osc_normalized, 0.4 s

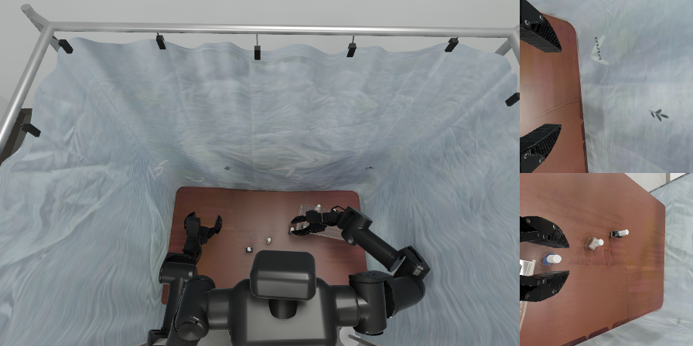R 329 -116 118, 1 70 -71, 100 0 1, 36. L 377 288 226, 81 -15 -56, -18 -98 1, 105. Camera 28 54 1486, 40 -1 -92, -3 -100 0

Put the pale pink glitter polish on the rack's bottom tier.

[-0.099, 0.326, -0.013, -0.001, -0.007, -0.080, 0.29, 0.000, 0.000, 0.000, 0.000, 0.000, 0.000, -1.00]
